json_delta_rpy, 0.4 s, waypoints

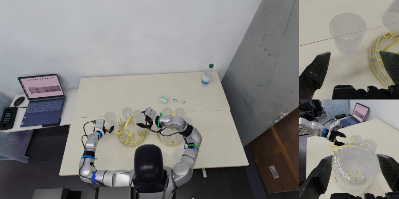R 311 44 274, 35 86 -38, 92 -39 -3, 70. L 368 276 97, 77 -28 -57, -32 -95 4, 81. Camera -129 -6 1128, 55 -1 -83, -6 -100 -3

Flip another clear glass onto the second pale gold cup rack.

{"right": {"position": {"x": 7.1, "y": 0.4, "z": 4.4}, "rotation": {"roll": 1.2, "pitch": -1.2, "yaw": -1.5}, "grip": 0.68}, "left": {"position": {"x": 8.2, "y": 7.6, "z": -0.5}, "rotation": {"roll": 1.1, "pitch": -1.0, "yaw": 1.1}, "grip": 1.00}}
